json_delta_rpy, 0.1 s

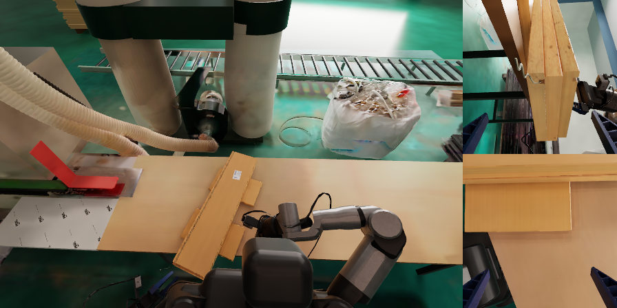R 275 -15 94, 15 39 -91, 94 -35 0, 102. L 111 328 30, 76 -65 0, -1 0 100, 101. Camera -48 62 1046, 65 4 -76, 4 -100 -1

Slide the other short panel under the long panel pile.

{"done": true}
